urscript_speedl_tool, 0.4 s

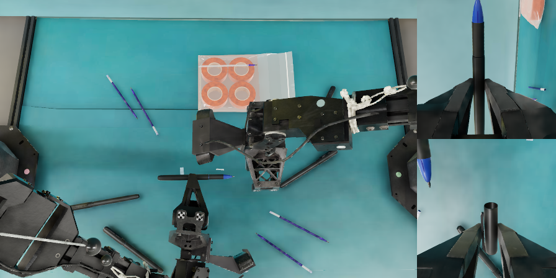R 93 710 187, 0 100 1, -3 -1 100, 12. L -25 698 136, 11 -1 99, -3 100 1, 9. Camera 801, 0 95 30, 100 0 0

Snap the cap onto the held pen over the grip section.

speedl(in_tool([0.030, -0.045, -0.015, 0.00, 0.01, 0.00]), a=5) # right
rq_move(255) # right
speedl(in_tool([0.000, 0.000, 0.000, 0.00, 0.00, 0.00]), a=5) # left
rq_move(255) # left
